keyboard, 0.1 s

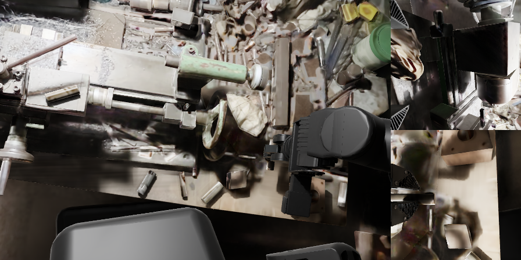R 332 772 94, 15 99 4, -98 14 14, 18. L -439 618 80, 29 59 76, 94 -1 -34, 108. Camera 858, 18 97 19, 98 -18 0

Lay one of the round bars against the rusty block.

R> d6 f8 s20 k2 q1 j2 x18
